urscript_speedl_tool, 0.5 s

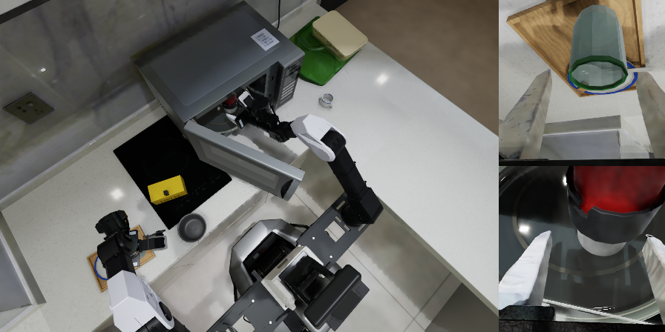R -55 819 544, -70 36 62, 66 0 75, 76. L -387 839 7, -33 94 -6, 21 1 -98, 68. Camera 926, 0 94 34, 100 0 0

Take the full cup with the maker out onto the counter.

speedl(in_tool([-0.004, 0.005, 0.040, -0.01, 0.01, 0.01]), a=5) # right
rq_move(63) # right
speedl(in_tool([0.000, 0.000, 0.000, 0.00, 0.00, 0.00]), a=5) # left
rq_move(83) # left
